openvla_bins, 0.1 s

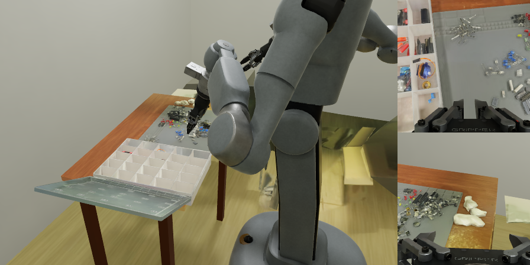R 176 -286 1418, -80 46 38, 11 -50 86, 102. L -33 -8 1123, -32 68 66, 44 -51 74, 16. Camera 648, 0 -87 -50

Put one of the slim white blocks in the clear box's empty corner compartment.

128 128 128 128 128 128 255 129 126 139 126 129 124 38
